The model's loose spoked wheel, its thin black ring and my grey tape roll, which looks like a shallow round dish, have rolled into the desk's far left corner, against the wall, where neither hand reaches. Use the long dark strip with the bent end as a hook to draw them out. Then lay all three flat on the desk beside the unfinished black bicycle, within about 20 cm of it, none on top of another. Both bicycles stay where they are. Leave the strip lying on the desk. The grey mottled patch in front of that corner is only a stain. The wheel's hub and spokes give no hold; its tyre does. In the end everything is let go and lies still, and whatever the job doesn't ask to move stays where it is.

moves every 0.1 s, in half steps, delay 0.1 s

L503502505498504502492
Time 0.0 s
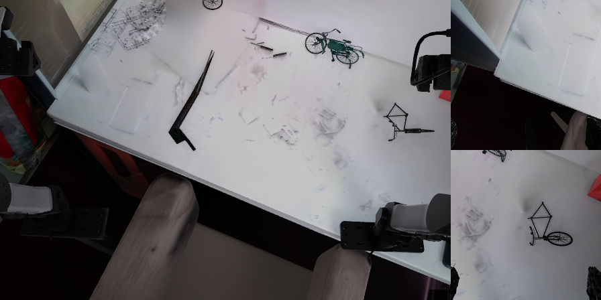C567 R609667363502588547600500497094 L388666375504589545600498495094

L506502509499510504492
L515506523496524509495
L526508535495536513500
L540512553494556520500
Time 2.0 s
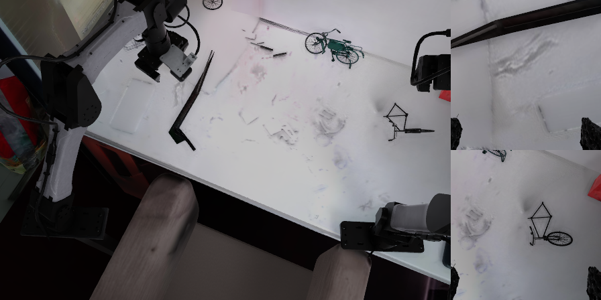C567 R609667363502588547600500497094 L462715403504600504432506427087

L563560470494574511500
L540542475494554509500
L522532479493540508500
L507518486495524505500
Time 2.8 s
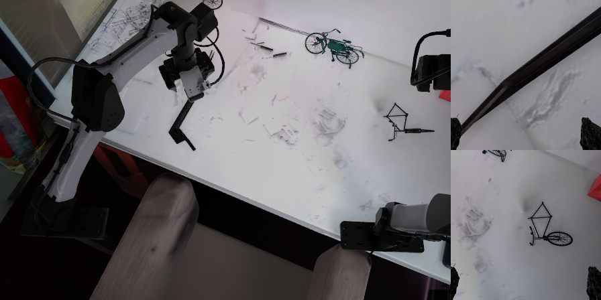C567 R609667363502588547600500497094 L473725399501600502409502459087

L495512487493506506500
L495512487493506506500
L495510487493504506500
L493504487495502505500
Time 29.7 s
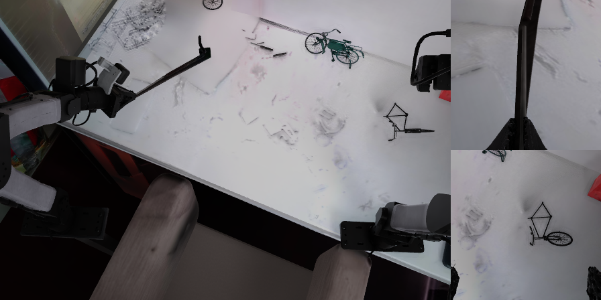C567 R609667363502588547600500497094 L439720391564563543568478430008

L596344615429450456493
L585380613430454460493
L577400611436458460493
L564430599448466466493
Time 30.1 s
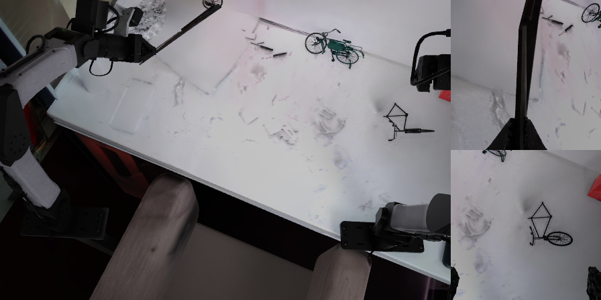C567 R609667363502588547600500497094 L453701409566565538575450456008

L556446590456472468493
L545450566470482474493
L539448547482490475493
L529440520495500478493
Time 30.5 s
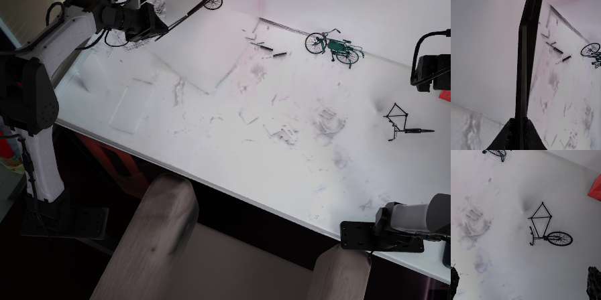C567 R609667363502588547600500497094 L460701426565569533575434491008

L527434511506504480493
L524432507513508483493
L523432512515510485493
L523430512517510484493
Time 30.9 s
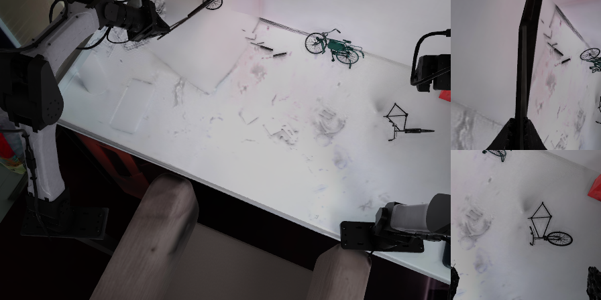C567 R609667363502588547600500497094 L461701427565570530574433499008

L523430513519510484493
L521440510517510486493
L514454509514508489493
L510462510515506493493
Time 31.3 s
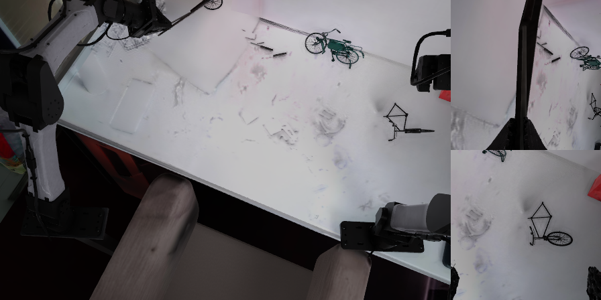C567 R609667363502588547600500497094 L463697427568567530571429496008

L506472509513504495493
L501484506510502498493
L499488504508500500493
L498492500
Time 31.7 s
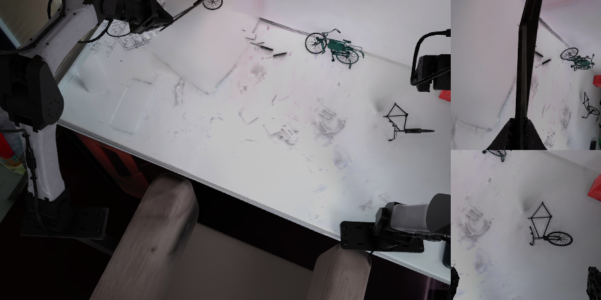C567 R609667363502588547600500497094 L464694428571563531568427492008

L498494498
L497496497
L495498495
L495500495
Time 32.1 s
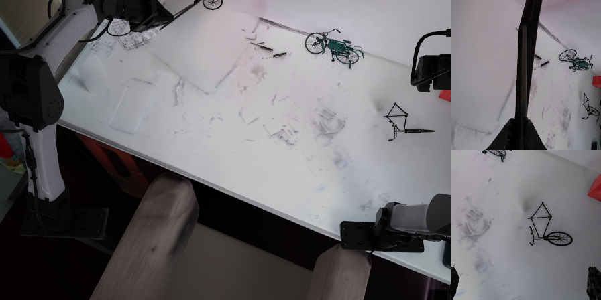C567 R609667363502588547600500497094 L465693429571562532568427490008

L495500495
L498502498
L498504500
L498506500
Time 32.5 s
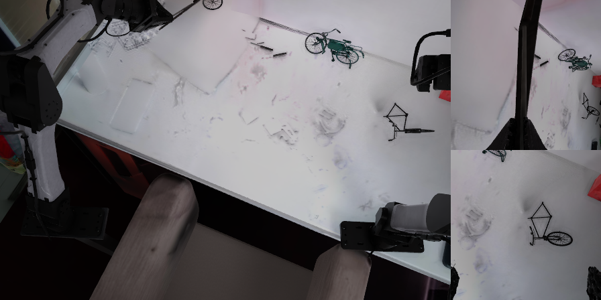C567 R609667363502588547600500497094 L464692428571562533568428489008

L498506500
L498504500
hold
hold
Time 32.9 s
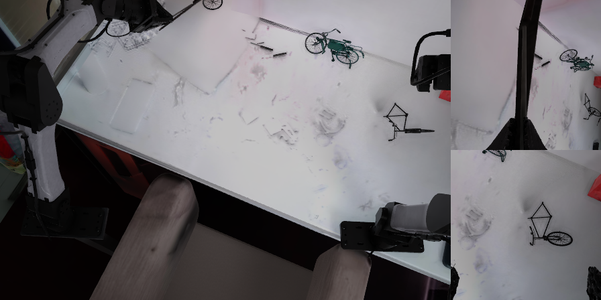C567 R609667363502588547600500497094 L464693428571563533569428490008

hold
L500510502
L503520503
L503536503
L503546503502500498493
L505552503
L505550505
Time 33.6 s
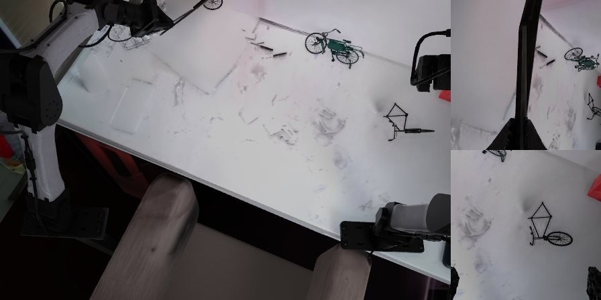C567 R609667363502588547600500497094 L464699428570564532569428491008

L506534509503500497493
L506526511
L506524509
L505532505
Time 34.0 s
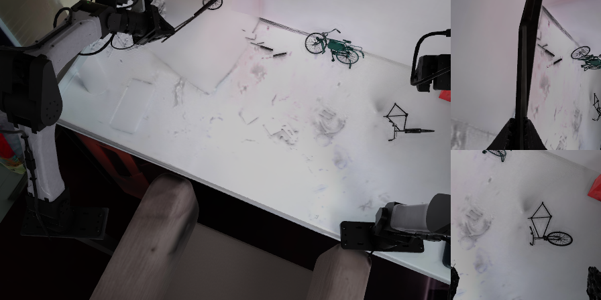C567 R609667363502588547600500497094 L464704428571563532569428490008

L505536503
L505534503
L505528503
L505522503
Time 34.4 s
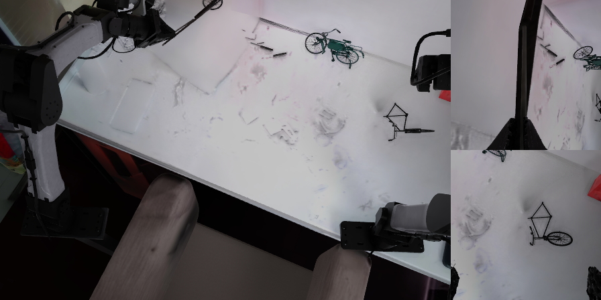C567 R609667363502588547600500497094 L464707428571562533568428490008

L503520503
L503518505
L503518503
L503518503
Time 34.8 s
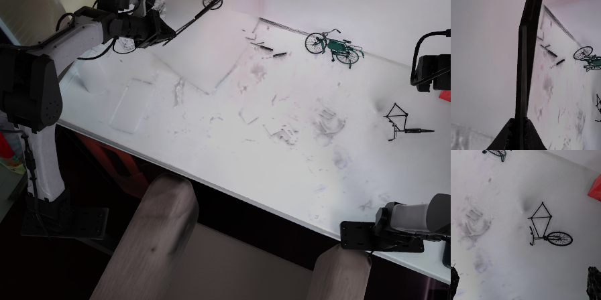C567 R609667363502588547600500497094 L464707428571562533568428489008

L502520502
L502520502
L502520502
L502520500494500501493
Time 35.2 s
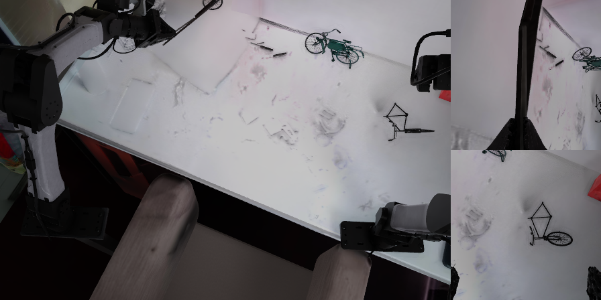C567 R609667363502588547600500497094 L464707428571561534568428488008

L502518500494500501493
L500512500
hold
hold
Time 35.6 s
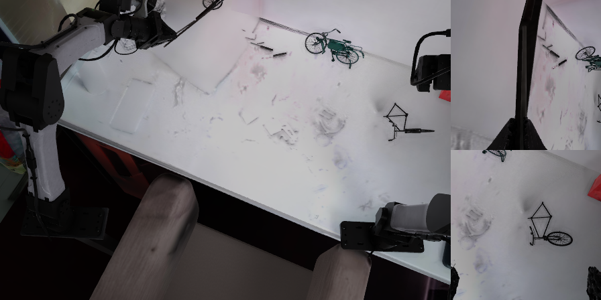C567 R609667363502588547600500497094 L465709428571562533568428489008

hold
L497506486
L495508475
L480514445496502501493
L468514415496506501493
L459508384492510502493
L456502370492512502493
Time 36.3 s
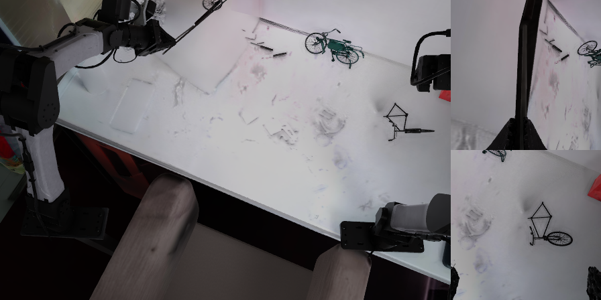C567 R609667363502588547600500497094 L463712423572561534568428485008

L481502361490514502493
L503502358492516502493
L521500359492516502493
L535500356492518502493
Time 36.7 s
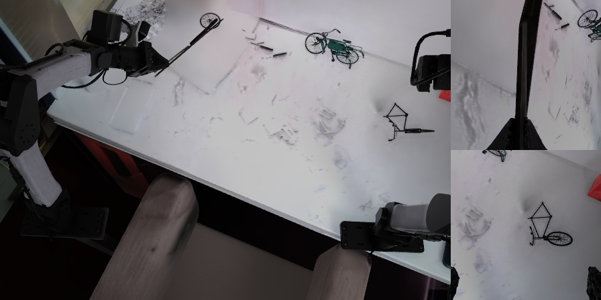C567 R609667363502588547600500497094 L461712404573562528567428482008

L536498360494514501493
L531496369494510499493
L529496375496508501493
L530494381496506501493
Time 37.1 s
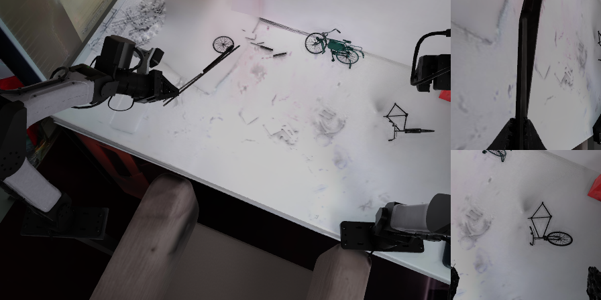C567 R609667363502588547600500497094 L468713382576562518565428475008

L530494383498506500494
L528492384498504498494
L529492387498504498494
L530492391498502498494
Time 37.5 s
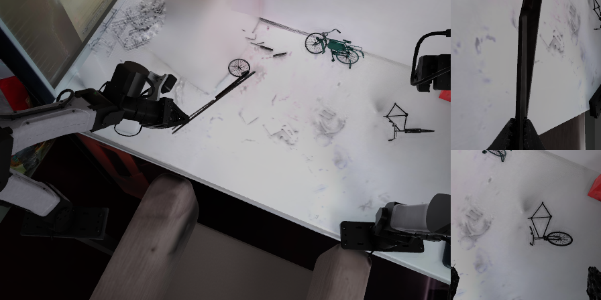C567 R609667363502588547600500497094 L476713362577563511563428470008

L531492395500502498494
L529492398500500498494
L530492400500500498494
L531490404500500498494
